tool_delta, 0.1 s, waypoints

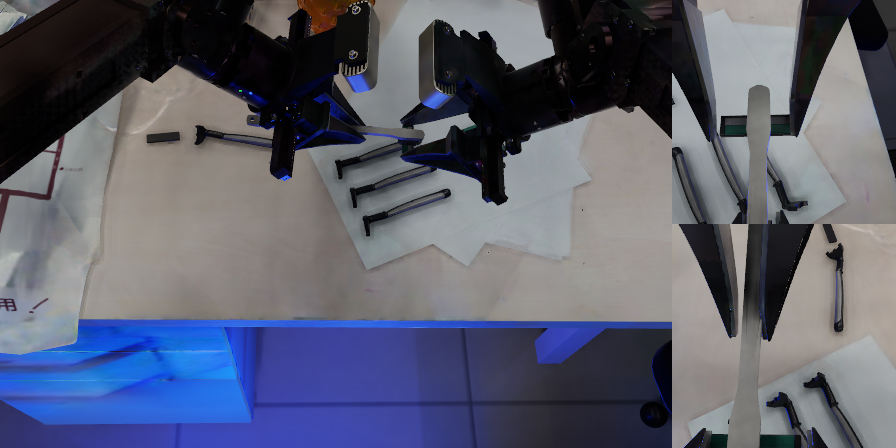R 104 550 364, -76 64 4, 6 0 100, 37. L 43 539 367, 77 63 -5, -8 2 -100, 10. Camera 697, 4 89 44, 100 -5 0

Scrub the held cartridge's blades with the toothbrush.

R500500500500501501463 L503501491500499499490
